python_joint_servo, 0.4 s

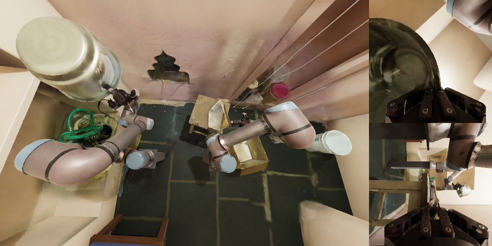R joints 27 -46 109 -63 -61 -89, 343 -409 177, 4 100 0, 1 0 100, 23. L joints 76 -91 140 -145 95 -29, 340 339 725, -11 -6 99, -68 -72 -12, 7. Camera 71 -22 1146, 25 2 -97, 4 -100 -1
right.servo_j([0.468, -0.798, 1.895, -1.095, -1.069, -1.558])
right.gripper.move(0.023)
left.servo_j([1.329, -1.584, 2.442, -2.533, 1.662, -0.503])
left.gripper.move(0.007)

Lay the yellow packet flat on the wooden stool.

right.servo_j([0.468, -0.792, 1.894, -1.101, -1.069, -1.558])
right.gripper.move(0.000)
left.gripper.move(0.000)
